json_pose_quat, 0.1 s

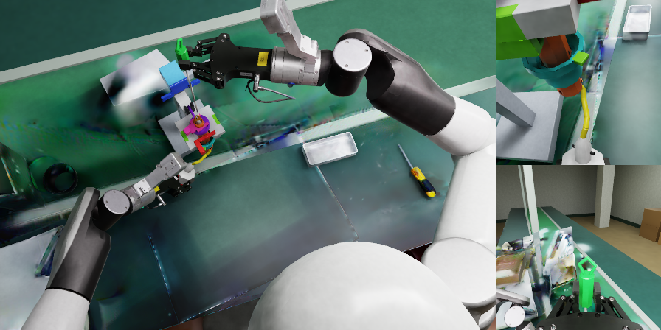R 520 -59 507, 60 80 -2, 80 -60 0, 17. L 509 37 68, 21 -69 -69, -98 -11 -19, 52. Camera 153 50 1059, 28 -17 -95, -52 -86 0
{"right": {"position": [0.520, -0.059, 0.507], "rotation": [0.312, -0.639, -0.319, -0.627], "gripper": 0.017}, "left": {"position": [0.509, 0.037, 0.068], "rotation": [0.189, 0.658, -0.641, 0.346], "gripper": 0.052}}

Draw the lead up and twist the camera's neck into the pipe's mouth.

{"right": {"position": [0.517, -0.058, 0.528], "rotation": [0.310, -0.636, -0.315, -0.632], "gripper": 0.000}, "left": {"position": [0.513, 0.019, 0.068], "rotation": [0.225, 0.665, -0.590, 0.398], "gripper": 0.011}}
